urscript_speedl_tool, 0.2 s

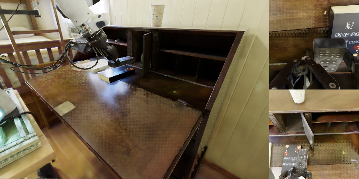R -100 179 630, 41 83 37, -67 0 74, 58. Camera 285, 0 47 88, 100 1 0

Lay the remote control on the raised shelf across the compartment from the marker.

speedl(in_tool([-0.017, -0.117, -0.029, 0.05, -0.08, 0.25]), a=5)
rq_move(203)
